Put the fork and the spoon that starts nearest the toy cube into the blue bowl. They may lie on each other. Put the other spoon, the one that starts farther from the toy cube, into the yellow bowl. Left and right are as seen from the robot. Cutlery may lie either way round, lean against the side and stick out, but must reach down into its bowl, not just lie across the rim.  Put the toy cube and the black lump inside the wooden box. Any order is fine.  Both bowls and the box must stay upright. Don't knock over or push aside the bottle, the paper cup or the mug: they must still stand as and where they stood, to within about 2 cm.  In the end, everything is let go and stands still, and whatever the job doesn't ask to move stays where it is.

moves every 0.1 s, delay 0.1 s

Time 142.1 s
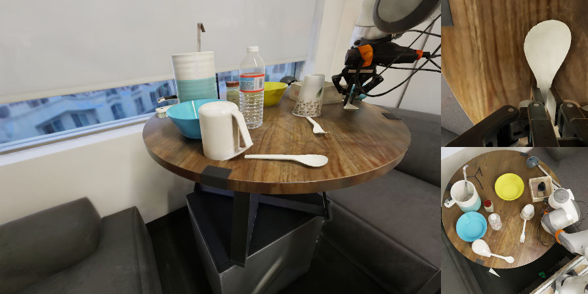C529 R602548399508598519407500538012e629434283

hold
R498499493
R497497487
R496495480
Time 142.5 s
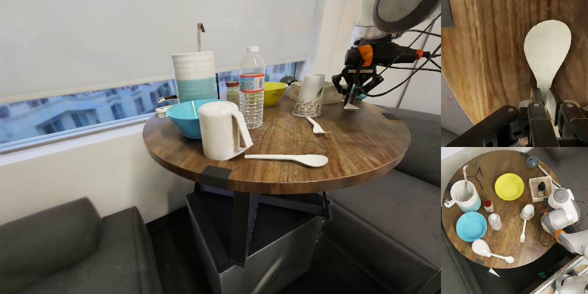C529 R602548399508598518407501538012e629434283

R496493475
R497487474
R498481474
R499471479502502502490
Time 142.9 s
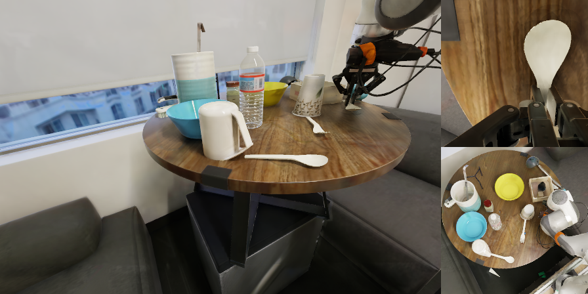C529 R600547395509598517407502536012e630434280

R499462483502502502490
R499461487502502502490
R499462491502502502490
R499473494502502502490
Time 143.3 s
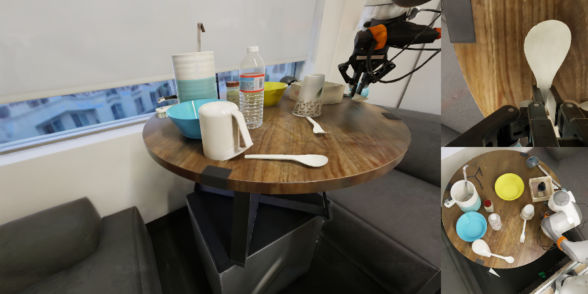C529 R600537391509598518407502537012e633435273

R499484496
R499493497
R499497497
R499498497
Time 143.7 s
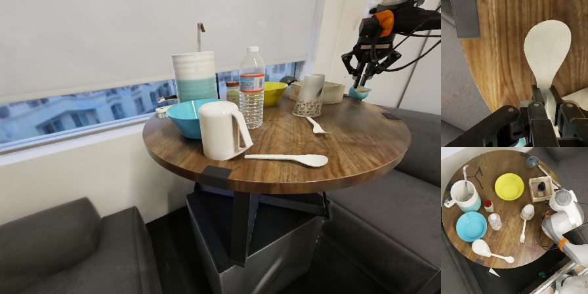C529 R600533391508598519407501537012e634435269

R499498497
R500498498
R500499498
R501500498
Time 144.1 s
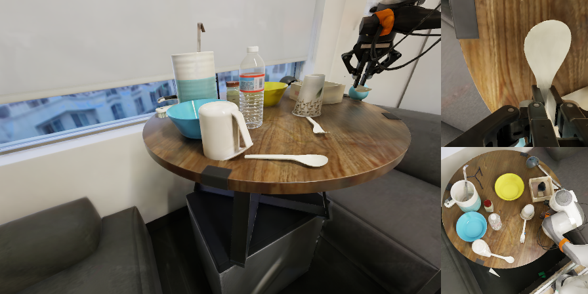C529 R600532390508598519407500538012e634435269

R501501498
R501502498
R500502498
hold
